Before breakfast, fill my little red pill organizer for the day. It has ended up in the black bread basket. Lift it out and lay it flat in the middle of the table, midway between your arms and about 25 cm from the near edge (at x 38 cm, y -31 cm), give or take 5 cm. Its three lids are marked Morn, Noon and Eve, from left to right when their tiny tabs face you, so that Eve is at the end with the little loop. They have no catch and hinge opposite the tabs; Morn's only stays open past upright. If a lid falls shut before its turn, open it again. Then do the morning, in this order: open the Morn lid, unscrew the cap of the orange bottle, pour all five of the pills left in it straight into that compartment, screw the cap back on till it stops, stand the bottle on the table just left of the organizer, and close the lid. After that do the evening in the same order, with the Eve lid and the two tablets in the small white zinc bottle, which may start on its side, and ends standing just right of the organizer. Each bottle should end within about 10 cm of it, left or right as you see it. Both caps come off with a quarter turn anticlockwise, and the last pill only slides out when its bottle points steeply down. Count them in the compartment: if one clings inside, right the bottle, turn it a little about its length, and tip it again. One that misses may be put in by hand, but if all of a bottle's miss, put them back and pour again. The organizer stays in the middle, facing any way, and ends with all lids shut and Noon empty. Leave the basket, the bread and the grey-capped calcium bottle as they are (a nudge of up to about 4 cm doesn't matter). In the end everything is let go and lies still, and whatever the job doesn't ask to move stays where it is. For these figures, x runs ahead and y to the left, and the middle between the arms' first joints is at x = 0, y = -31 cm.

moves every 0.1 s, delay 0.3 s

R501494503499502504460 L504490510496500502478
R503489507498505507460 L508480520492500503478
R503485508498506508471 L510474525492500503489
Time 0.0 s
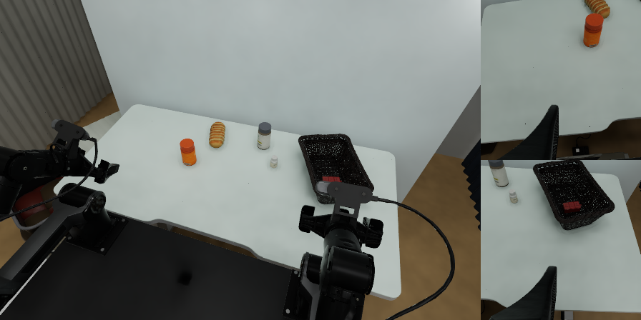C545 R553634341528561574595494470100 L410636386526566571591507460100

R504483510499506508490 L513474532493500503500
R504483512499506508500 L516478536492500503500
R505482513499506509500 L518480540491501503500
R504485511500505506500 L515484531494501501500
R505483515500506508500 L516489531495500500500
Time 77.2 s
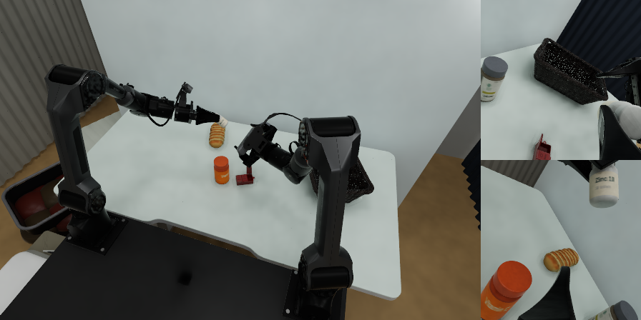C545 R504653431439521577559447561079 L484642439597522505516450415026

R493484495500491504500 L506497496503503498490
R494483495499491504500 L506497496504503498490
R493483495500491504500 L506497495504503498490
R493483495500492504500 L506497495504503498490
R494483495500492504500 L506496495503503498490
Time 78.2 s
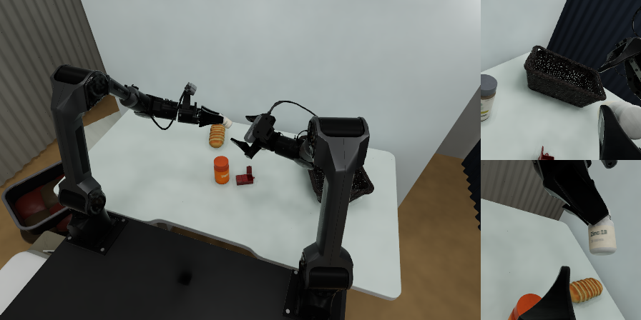C545 R501645429424517563552458574079 L487641437598518501509459409026

R497492497 L502498498
R498494498 L501499499
R498496498
R499499499
hold
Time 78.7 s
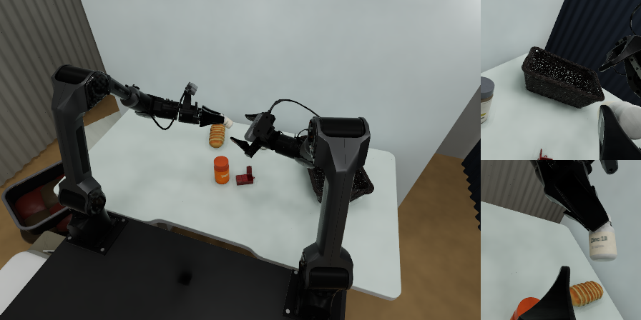C545 R500644429423516562552458574079 L488641437598518500508459409026

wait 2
R491501505501498501492
R485501510502497502492
R482503513502497503485
R482505512502498503485
R488505509501499502485
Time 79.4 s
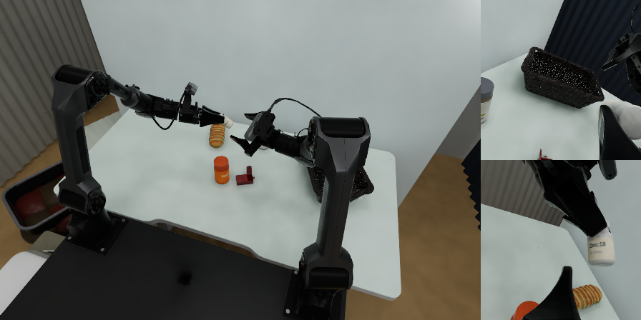C545 R499642430422514561551456574073 L488641437598518500508459409026

R491504508500500501492
R493503508
R493504509
R493506509
R493507510
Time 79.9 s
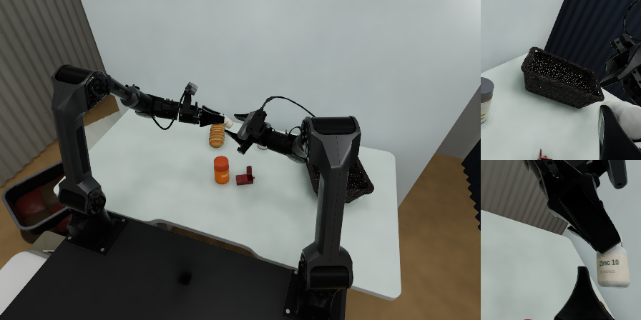C545 R493642433420510559549455575052 L488641437598518500508459409026

R494508510498502501500
R496508508498502501500
R498507506498502500500
R499507505
R500506504
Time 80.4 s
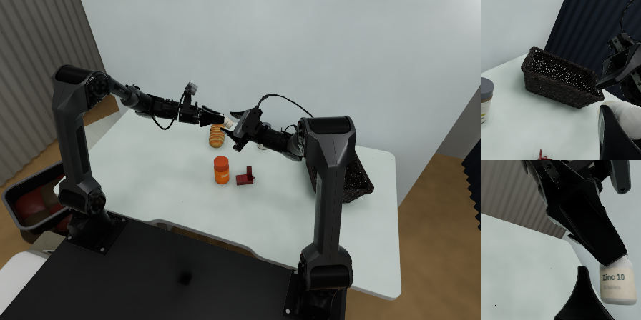C545 R490643435419509559549455575052 L488641437598518500508459409026

R500506504
R500506504
R500506503
R501504502
R500502501
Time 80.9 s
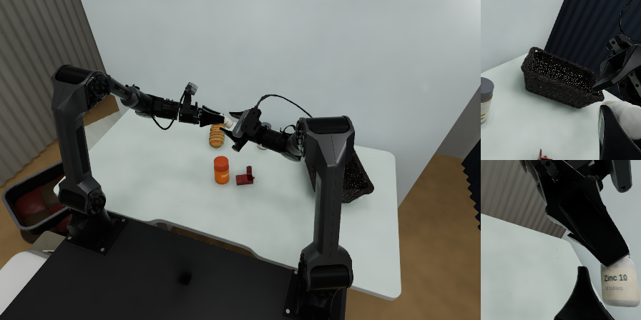C545 R490643435420510559550456575052 L488641437598517500507459409026

hold
hold
hold
R500500500500500500460
R500500500500500500460
R500500500500500500463
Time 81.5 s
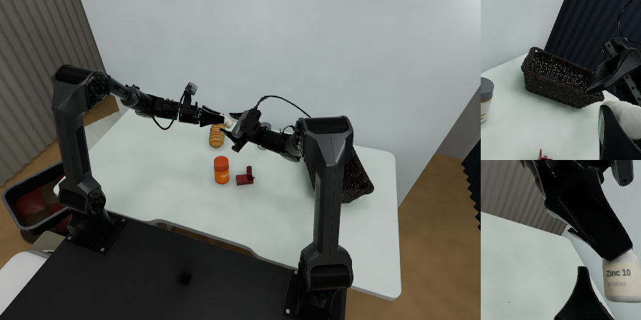C545 R490644436420511560550456575052 L488641437598517500507459409026

R500500499500500500474
R500500499500500500474
R500500499500500500474
hold
hold
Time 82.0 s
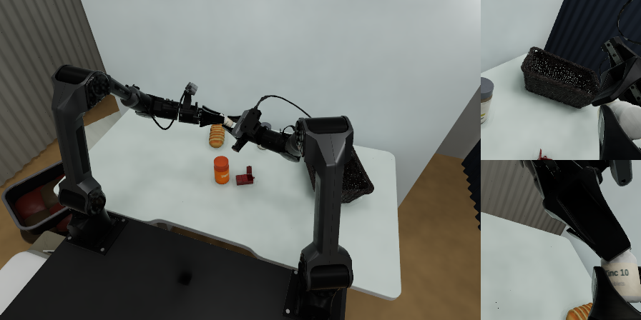C545 R490644436421511560550456575027 L488641437598518500507459409026

hold
hold
L500500500500500500519
L500499500500500500519
L500500500500500500512
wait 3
L499500500498500508500
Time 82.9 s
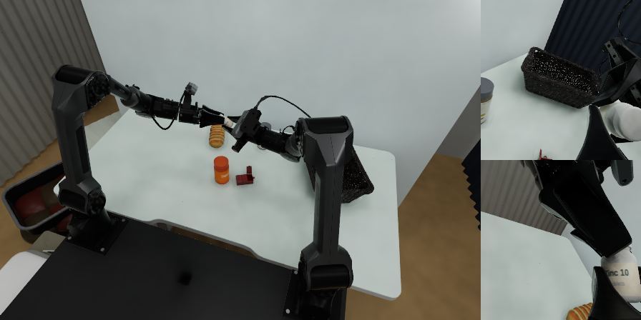C545 R490644436421511560550456575027 L488641437598517500507459409043

L498500500496501515500
L497500501494501520500
L497500501494500522500
L496500501494500523500
L495500502495500524500
L495500503497499517500
L496501503500498509500
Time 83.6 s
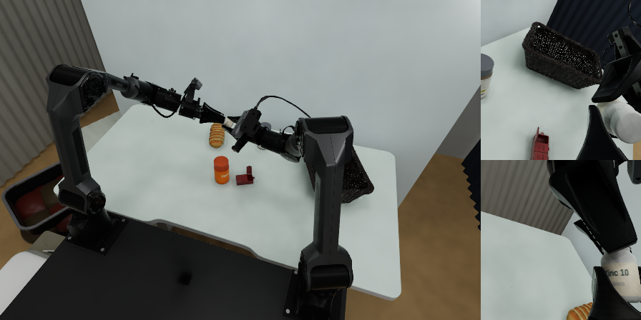C545 R490644436421511560550456575027 L488641436592539494515452413043

L497500503502498503500
L499499504503499501500
L499499504503499501500
L499498503503499501500
L499498503
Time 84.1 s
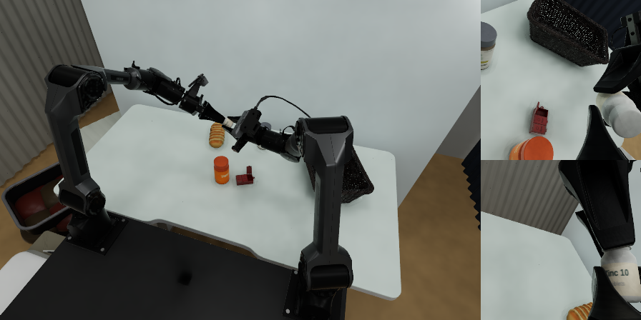C545 R490644436421511560550456575027 L487641436586550491520450416043

L499498502
hold
hold
hold
hold
L500500500500500500460
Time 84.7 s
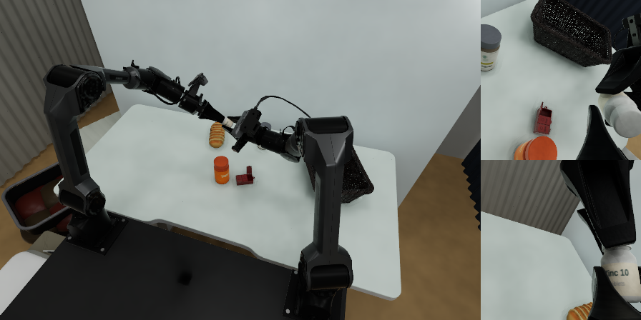C545 R490644436421511560550456575027 L487641437586551493521452415043

L500500500500500500460
L500500500500500500472
L500500501500500500478
L500500501500500500478
L500500500500500500478
L500500501484487504490
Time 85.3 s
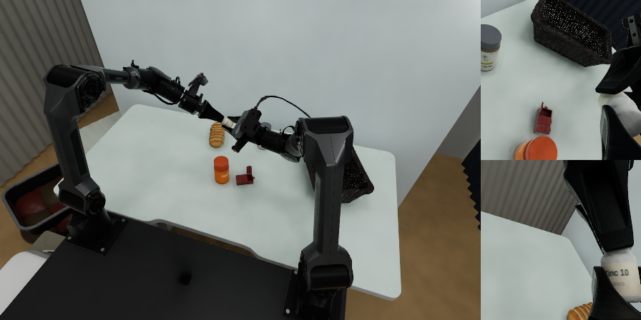C545 R490644436421511560550456575027 L487641437586551493521452415022

L499500501468474507490
L499501501456464510490
L499502501451460511490
L498502501450459511490
L498502501450459511490
L498502501451460512490
L498502501452460512490
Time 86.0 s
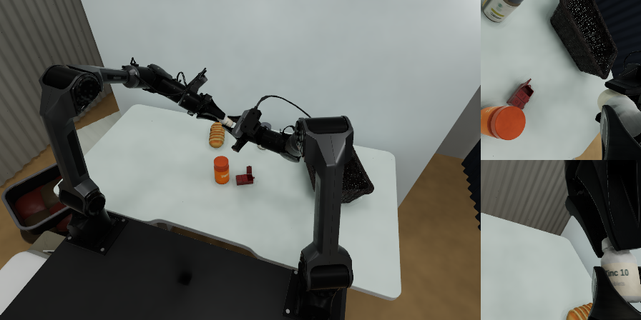C545 R490644436421510560551457575027 L486640437581559500556423468022

L497501501468473508490
L497500501483486504490
L492496502495496502490
L487492503
R506510500494505501490 L480486504
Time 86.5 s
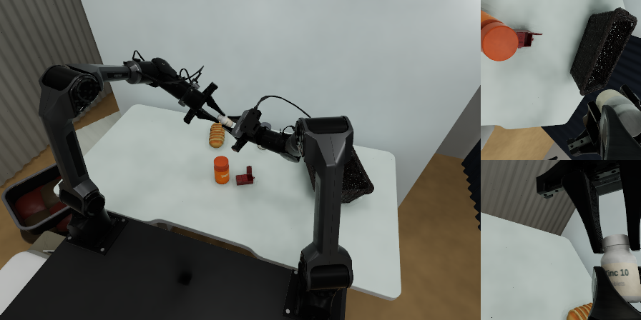C545 R490644436421511560551457575027 L486640437573568500563432538022

R512520500488511502490 L475481505
R518529501483515502490 L481486503
R520532502482517502490 L490493500
R521532502482518502490 L496499499
R522532501482518502490 L498500498
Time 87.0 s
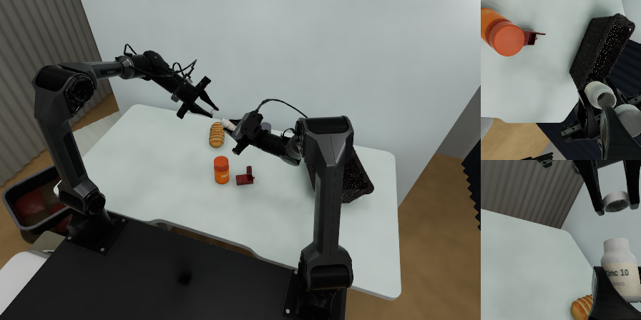C545 R493650435426517565557464574027 L479635439573569501563433539022

R522533501482519502490 L498500499
R523534500483519502490 L498500499
R523535500483519501490
R523537500483519501490
R524539499482519502490
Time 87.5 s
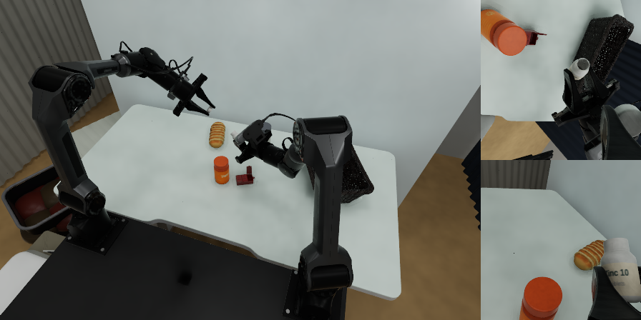C545 R501664435443534575574481565027 L478634438573569500563433539022

R524542498481519502490
R524544497481519502490
R524545497481519502490
R523544497482519503490
R521540498484517503490
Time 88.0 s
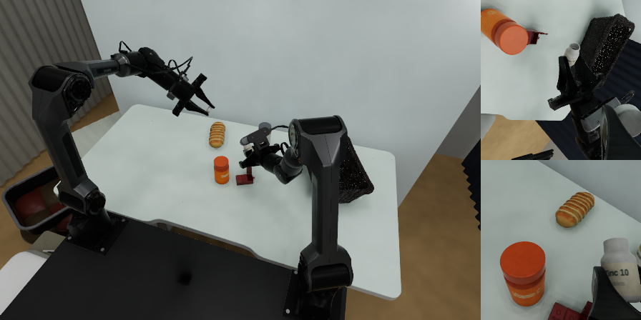C545 R511678435463551577588494546027 L478635438573569500563433539022

R515529500489513503490
R511524501491510502490
R508521502493508502490
R506519502494507502490
R505517501495506501490
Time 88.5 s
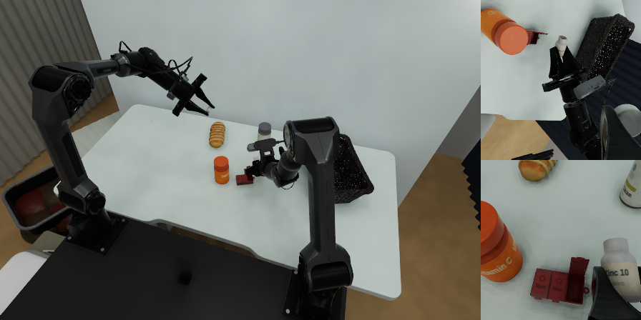C545 R518692433478566572596502527027 L478635438573569500563433539022

R504514501496505501490
R504512501496504501490
R503511501496504501490
R503511501496504501490
R503511501497504501490
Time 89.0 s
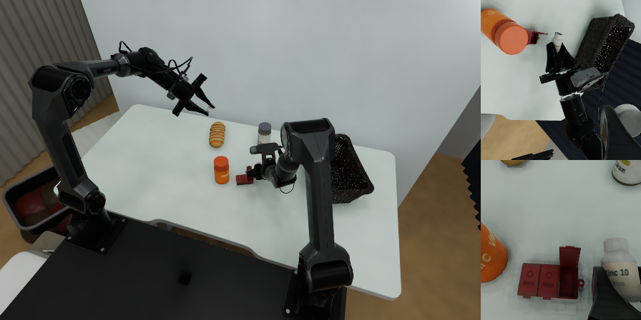C545 R521698433482570569598505520027 L478634438573569500563433539022

R502510501497503501490
R501507501
R500504501
R500502501
R500502501
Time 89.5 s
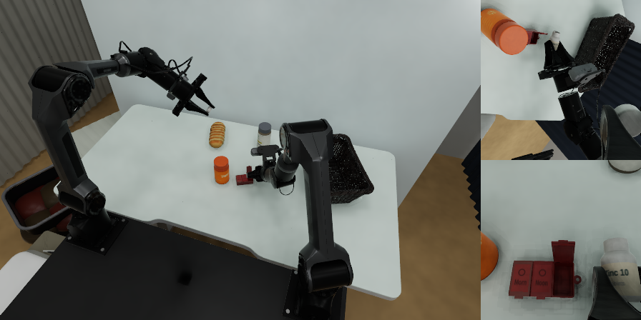C545 R522701433485573567598505517027 L478634438573569500563433539022

R500502501
R500502501
hold
hold
hold
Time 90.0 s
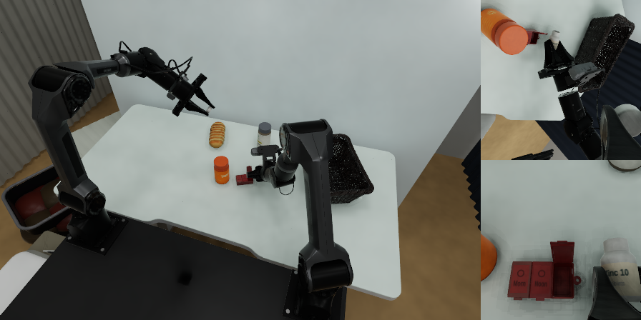C545 R522701433485573567599506516027 L478634438573569500563433539022

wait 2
R495495497499506506490
R491490495498511511490
R488487492498515516490
R488485491498517517490
R488485490497518518490
R488484491497518518490
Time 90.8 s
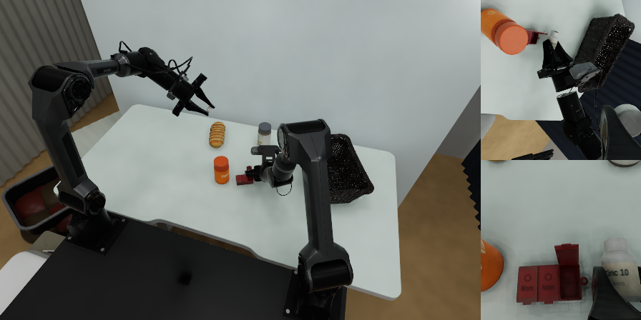C545 R519700432485573566599515506027 L478634438573569500563433539022

R488487491497517518490
R488490490496517518490
R488497490495517517490
R488502489494517517490
R489506489494517517490
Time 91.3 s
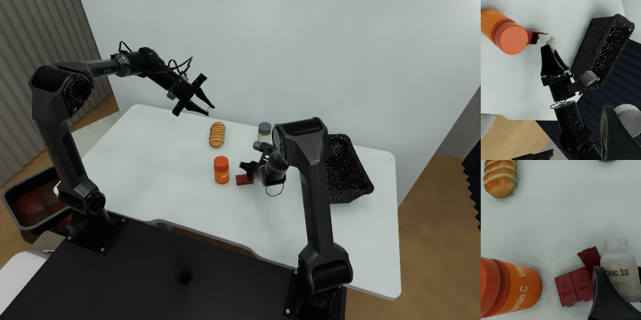C545 R514695429484573567590539480027 L478634438573569500563433539022

R489508490494518516490
R489511490493518516490
R489515489492518516490
R493511494488514511490
R497505499483510507490
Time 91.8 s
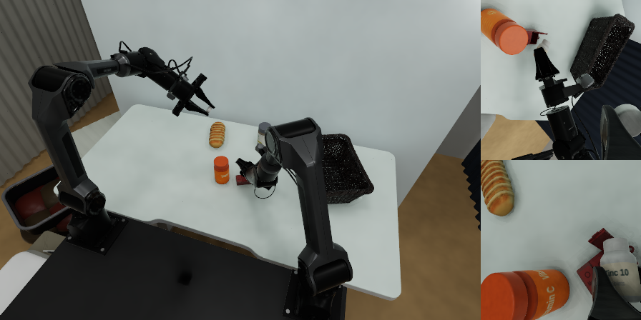C545 R508697426484574565570555455027 L478634438573569500563433539022

R500500502480506506490
R501497501480505506490
R504494502481504507490
R505493502481503508490
R505493502481502510490
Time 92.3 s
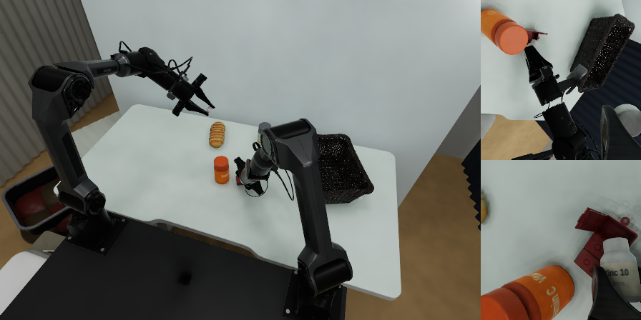C545 R505701425484586548555549432027 L478634438573569500563433539022

R505495502481502512490
R506498500482501512490
R506500498482500512490
R505500497484499512490
R505500498486499512490
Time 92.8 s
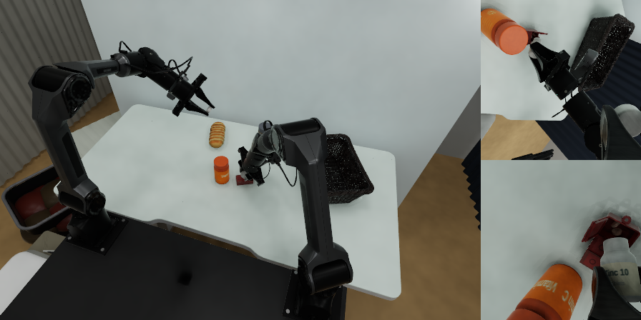C545 R506697427473593526545536419027 L478634438573569500563433539022

R505499498487498512490
R505499499488498513490
R505499498488497513490
R505499498489497513490
R505499497490496514490
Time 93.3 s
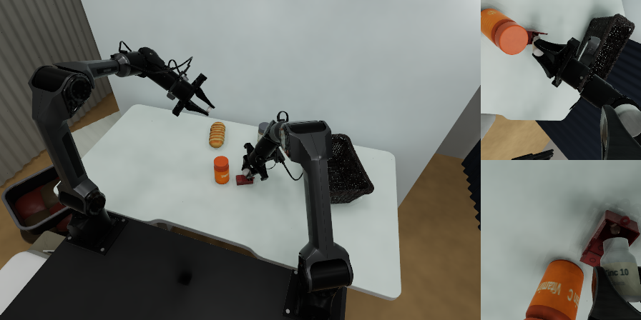C545 R507697429458590508540527412027 L478634438573569500563433539022

R505498498491496514490
R504498497494497510490
R503498497496498506490
R501498497498498502490
R501498497
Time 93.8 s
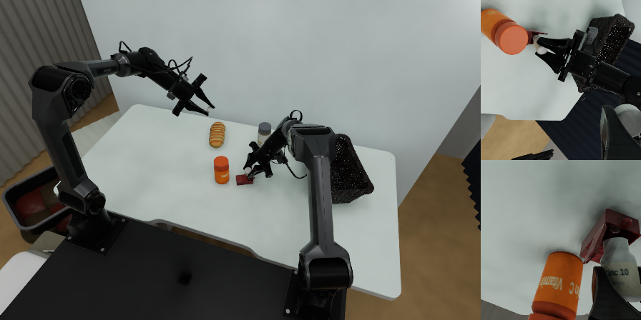C545 R508697429443582495538522410027 L478634438573569500563433539022

R502499497
R502499497
R502500498
R502500499
R502500499
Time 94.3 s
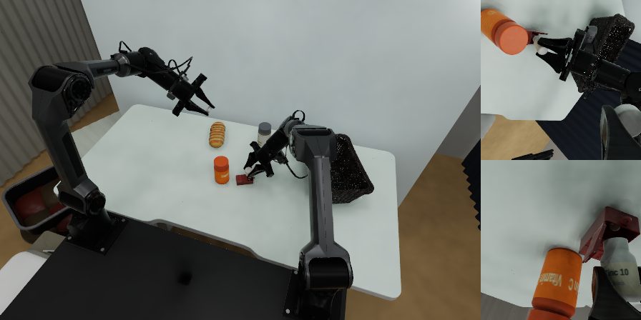C545 R508697429441581493539521410027 L478634438573569500563433539022

hold
hold
R499498498504502494490
R498495496509503487490
R497494496513504483490
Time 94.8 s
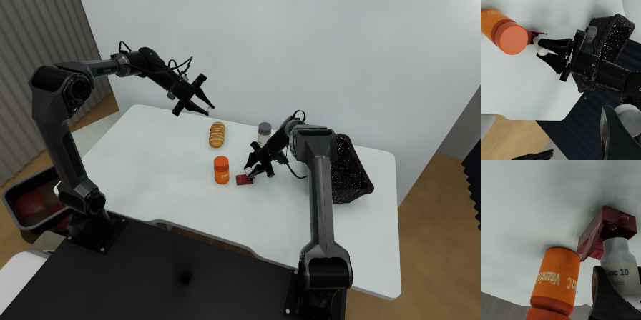C545 R508696429441581493539521410027 L478634438573569500563433539022

R494493498516503481490
R496492499517501481490
R498492500518499482490
R502491503518495484490
R505490506518491485490
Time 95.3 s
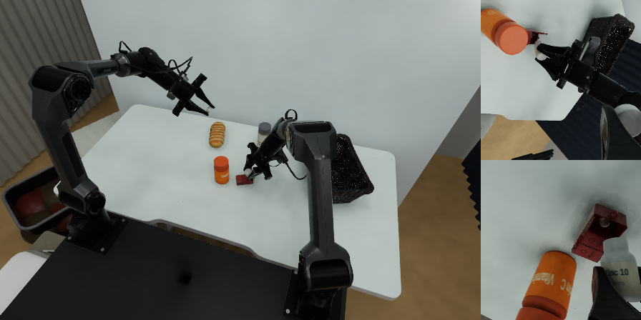C545 R507695426458590507541526413027 L478634438573569500563433539022

R507489507518488486490
R507490507518486486490
R507491507517485485490
R506492507517484485490
R506494507516484485490
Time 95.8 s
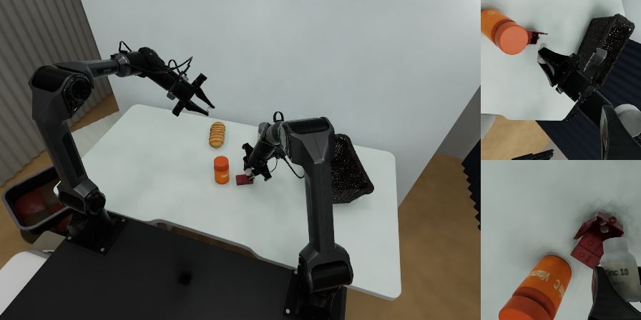C545 R510693426474594524557535426027 L478634438573569500563433539022

R506496508516484486490
R505498508516483486490
R505499508516482486490
R505500508515482486490
R505501509515482486490
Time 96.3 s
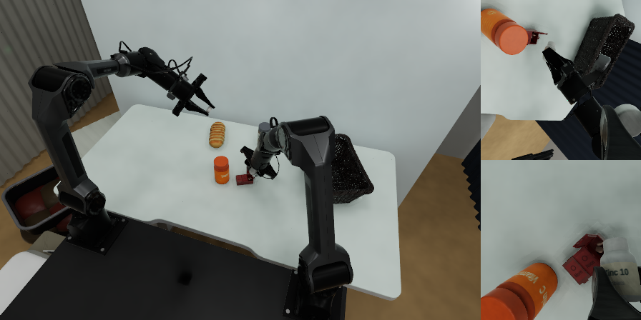C545 R514693427484592537577535447027 L478634438573569500563433539022

R505503508515482486490
R505505508514481486490
R505508506514481486490
R505509506514481487490
R506508506514482488490
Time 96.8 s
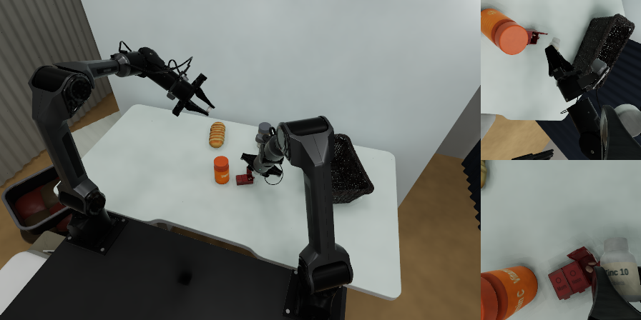C545 R517695430489586550593527474027 L478634438573569500563433539022

R506507507513483489490
R504504506511487492490
R503503505509489493490
R503503504508490494490
R503504504508490495490
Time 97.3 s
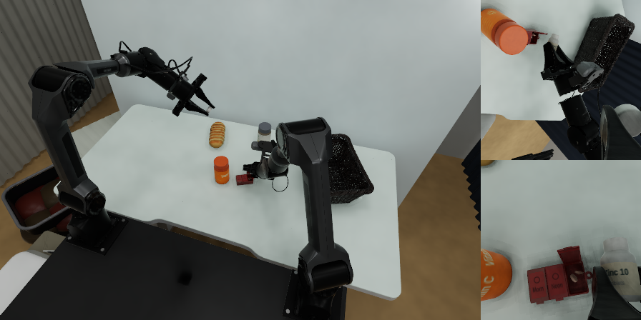C545 R520700432489579560599514500027 L478634438573569500563433539022

R503505503508490495490
R501503502507492497490
R499501501505495498490
R498499501503497500490
R498498501
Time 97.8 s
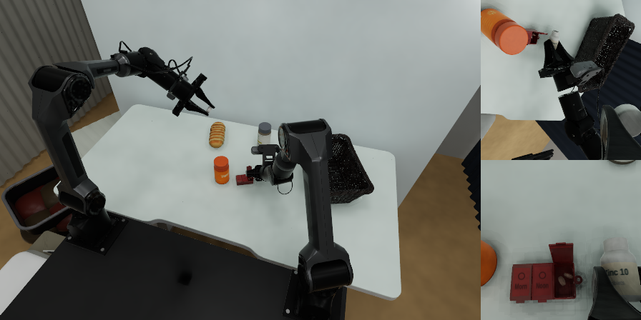C545 R522702433486575565599507513027 L478634438573569500563433539022

R498498501
R497498501
R498498500
hold
hold
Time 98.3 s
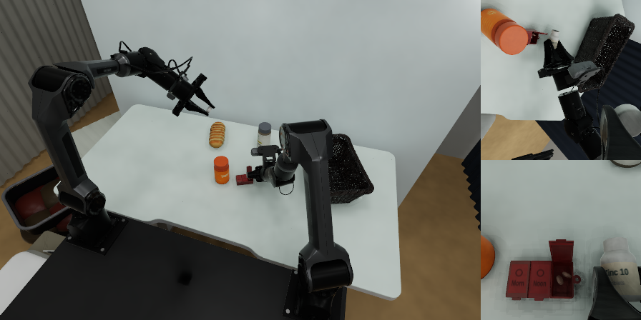C545 R522702433485574566599506516027 L478634438573569500563433539022

hold
hold
R496485500504497499490
R492471501508493499490
R488459502511491498490
R483453505515487498490
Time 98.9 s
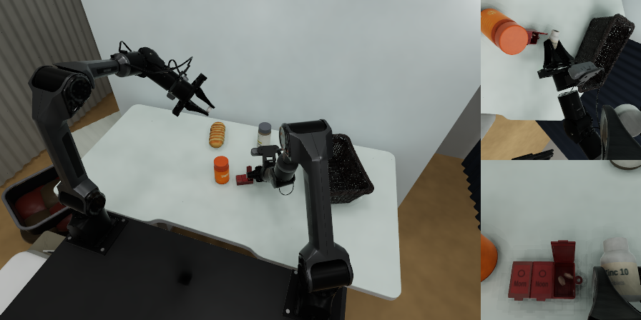C545 R521702433484573566598506516027 L478634438573569500563433539022

R480454505516484497490
R477456504517482497490
R477456504518481497490
R478456504518481497490
R478456503518481498490
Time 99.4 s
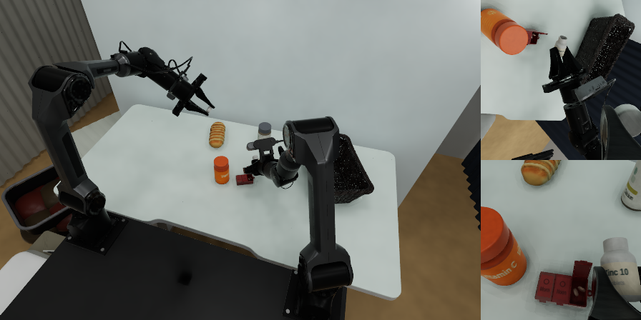C545 R515687433472561574594501534027 L478634438573569500563433539022

R478456503519482498490
R477456502519482498490
R478456503519482498490
R478455504520482498490
R479454505520483498490
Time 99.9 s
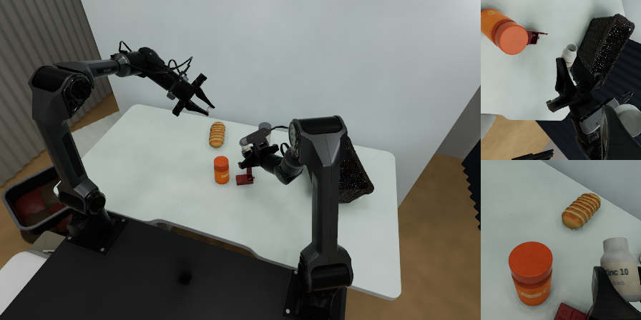C545 R505672434452543576582490557027 L478634438573569500563433539022

R480455505520484499490
R486466504515489499490
R488469504514490499490 L503503499
R490471504514490499490 L505505499
R490471504514491499490 L507506499
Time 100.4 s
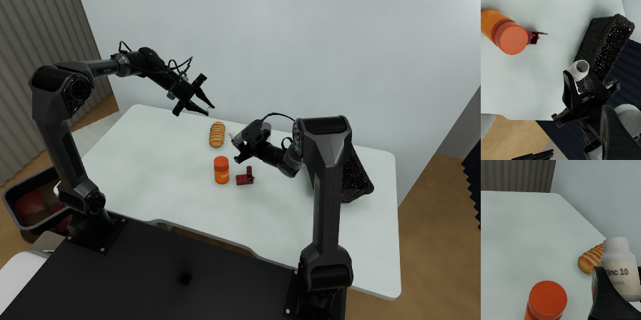C545 R496658434434527570566476571027 L478634438573569500563433539022

R493477504511493499490 L507506498
R494482504509494499490 L506507499
R495484504508495499490 L506509499
R495486504507495499490 L506509499
R496488504507496499490 L506510499
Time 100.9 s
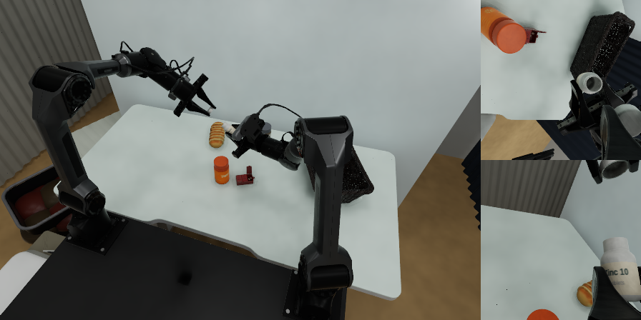C545 R492650435426517565558466574027 L479634438573569500564433538022

R496489504507496499490 L506511499
R496489503507496499490 L505512499
R497489503506496499490 L505512499
R499491504505498500490 L504511499
R500493504503499500490 L503511499
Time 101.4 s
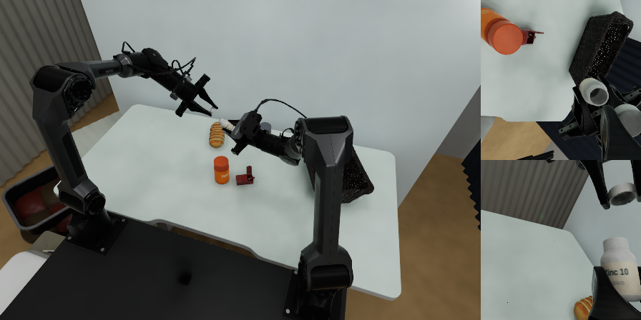C545 R490647435422513561552460576027 L481635438573568501563432537022

R501495504 L502510499
R502496504 L502510499
R502496504 L502510499
R502496505 L502508499
R501497504 L501505499
